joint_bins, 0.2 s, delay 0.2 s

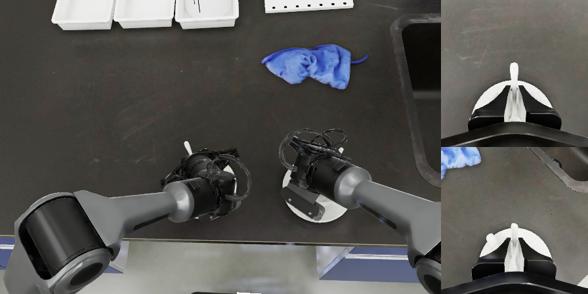R joints 41 107 -62 -42 49 -75, 344 -159 97, 42 -31 -85, -60 -80 -1, 10. L joints -49 112 -60 59 51 61, 346 126 87, 58 30 -76, 46 -89 0, 10. Camera 13 -7 853, 43 9 -90, 6 -100 -7

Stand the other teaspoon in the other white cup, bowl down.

131 122 127 132 135 125 72 123 121 126 120 136 135 71
